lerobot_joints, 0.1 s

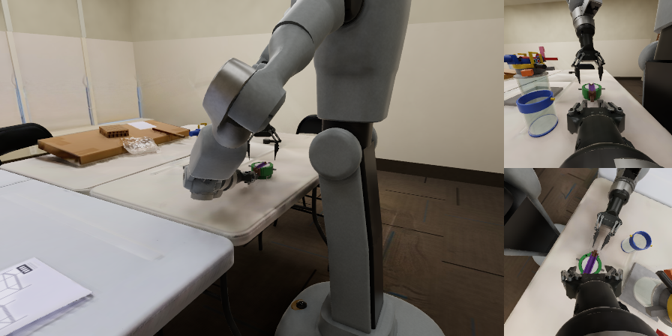R joints 31 67 -100 111 45 -30 -30, 293 -13 64, -12 24 -96, 88 47 1, 89. L joints 62 -33 22 -87 -35 -28 46, 287 66 27, 6 -97 -25, -100 -7 0, 31. Camera -246 975 371, 49 -82 -29, -86 -51 0
{"right_j1.pos": 30.6, "right_j2.pos": 66.6, "right_j3.pos": -100.2, "right_j4.pos": 111.2, "right_j5.pos": 44.9, "right_j6.pos": -29.9, "right_j7.pos": -29.6, "right_grip.pos": 87, "left_j1.pos": 62.4, "left_j2.pos": -33.1, "left_j3.pos": 21.9, "left_j4.pos": -87.2, "left_j5.pos": -34.7, "left_j6.pos": -27.9, "left_j7.pos": 45.8, "left_grip.pos": 31}

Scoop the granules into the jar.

{"right_j1.pos": 32.6, "right_j2.pos": 64.9, "right_j3.pos": -101.1, "right_j4.pos": 113.3, "right_j5.pos": 47.2, "right_j6.pos": -30.2, "right_j7.pos": -27.2, "right_grip.pos": 47, "left_j1.pos": 63.0, "left_j2.pos": -31.3, "left_j3.pos": 21.6, "left_j4.pos": -87.3, "left_j5.pos": -35.9, "left_j6.pos": -29.0, "left_j7.pos": 46.7, "left_grip.pos": 31}
